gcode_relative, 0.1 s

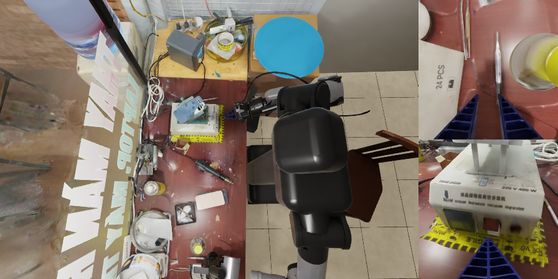R 221 -312 53, 89 15 -42, 17 -99 0, 0. L 344 458 38, 40 14 -91, -6 -98 -18, 29. Camera 322 78 1220, 0 -22 -98, -100 2 0

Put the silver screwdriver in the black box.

T2 G91 G1 X-2.4 Y-4.9 Z-3.4 A-3.4 B1.5 C0.3 S24.9
